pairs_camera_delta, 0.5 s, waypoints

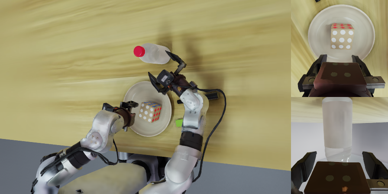R 41 -99 759, -56 -70 45, -59 72 38, 81. L -36 48 796, 37 -12 92, -20 96 21, 49. Camera 785, -49 7 -87

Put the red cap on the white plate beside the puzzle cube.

R: position x=-29 y=-38 z=+27 rotation rx=-0.3 ry=+0.4 rz=+0.8 grip=+1 | L: position x=-113 y=+7 z=-8 rotation rx=-15.2 ry=+7.2 rz=-27.3 grip=-2
